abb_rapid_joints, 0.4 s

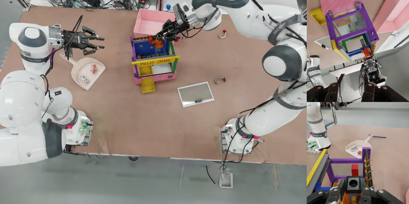R joints 29 15 5 -110 73 124 -114, 463 3 313, -19 83 -52, 97 23 1, 28. L joints 27 -60 -25 -165 -87 94 -52, 331 296 402, 25 -87 -43, 95 13 30, 33. Camera -207 10 1090, 32 1 -95, 5 -100 1
T_ROB_R: MoveAbsJ [29.4,14.7,5.1,-109.7,72.6,124.4,-114.1], vmax, fine, tool0;
T_ROB_R: g_MoveTo 28.5;
T_ROB_L: MoveAbsJ [26.6,-59.8,-25.5,-165.2,-86.7,93.9,-51.8], vmax, fine, tool0;
T_ROB_L: g_MoveTo 33.4;

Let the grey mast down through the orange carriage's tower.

T_ROB_R: MoveAbsJ [29.5,14.8,5.2,-109.6,73.2,125.2,-114.9], vmax, fine, tool0;
T_ROB_R: g_MoveTo 44.0;
T_ROB_L: g_MoveTo 33.8;
